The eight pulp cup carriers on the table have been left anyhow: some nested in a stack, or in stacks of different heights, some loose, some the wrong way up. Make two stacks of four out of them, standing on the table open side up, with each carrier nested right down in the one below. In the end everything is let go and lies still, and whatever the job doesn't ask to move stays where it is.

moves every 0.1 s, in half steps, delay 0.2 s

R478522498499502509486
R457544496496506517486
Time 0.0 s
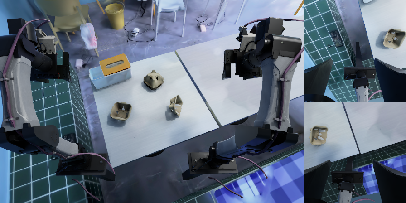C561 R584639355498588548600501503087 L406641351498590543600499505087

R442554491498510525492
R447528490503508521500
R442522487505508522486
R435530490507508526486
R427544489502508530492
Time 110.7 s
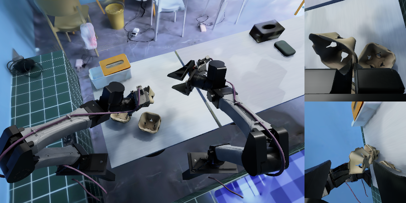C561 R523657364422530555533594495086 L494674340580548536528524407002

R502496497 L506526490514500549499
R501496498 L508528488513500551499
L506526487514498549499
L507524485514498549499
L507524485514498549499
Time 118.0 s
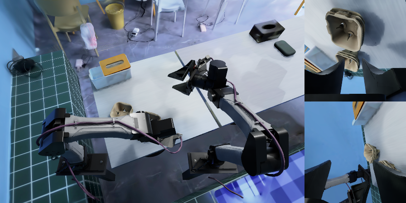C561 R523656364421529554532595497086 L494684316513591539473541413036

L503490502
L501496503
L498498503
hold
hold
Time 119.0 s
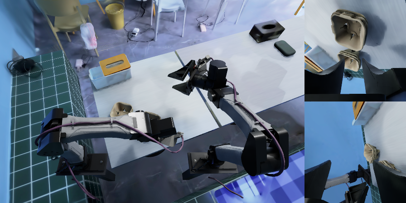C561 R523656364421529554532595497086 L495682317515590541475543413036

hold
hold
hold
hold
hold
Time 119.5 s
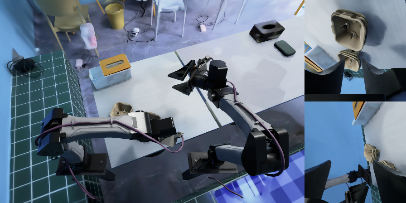C561 R523656364421529554532595497086 L495682317515590541475543413036

hold
hold
hold
hold
hold
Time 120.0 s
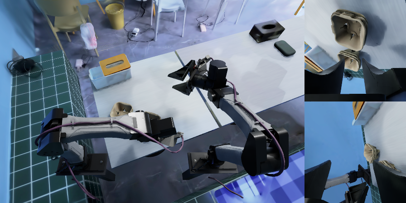C561 R523656364421529554532595497086 L495682317515590541475543413036

done
